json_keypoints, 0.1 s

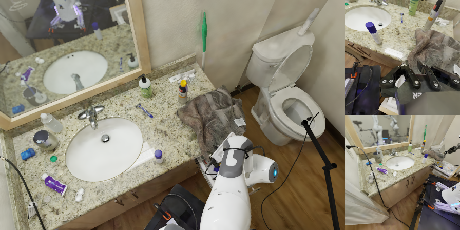R 473 110 128, 11 65 -75, 99 -11 5, 35. Camera 99 64 1143, 37 27 -89, 59 -81 -1
{"arm": {"points": [459.7, 32.2, 218.3, 445.9, 113.5, 126.9, 501.0, 107.2, 129.8]}}

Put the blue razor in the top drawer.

{"arm": {"points": [460.8, 124.4, 248.4, 441.4, 195.4, 149.6, 496.7, 192.4, 152.2]}}
